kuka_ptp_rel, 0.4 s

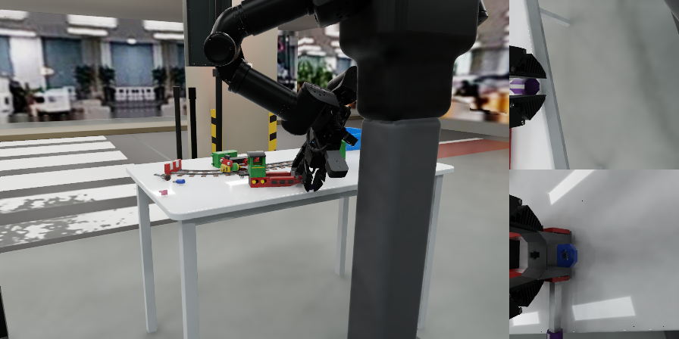R joints 113 -161 -73 -104 99 -38 28, 293 112 48, 16 49 -86, -95 31 0, 48. L joints 119 130 33 -131 -107 24 -70, 169 147 24, 49 -15 -86, 30 95 1, 18. Camera -729 828 344, 86 -46 -23, -47 -88 0

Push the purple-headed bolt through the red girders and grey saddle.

R: PTP_REL {A1 0.25, A2 0.14, A3 -0.27, A4 -0.08, A5 0.28, A6 -0.24, A7 0.21}
R: GRIP(2.7)
L: PTP_REL {A1 -0.47, A2 0.07, A3 0.19, A4 0.04, A5 0.72, A6 -0.21, A7 0.38}
L: GRIP(0.0)
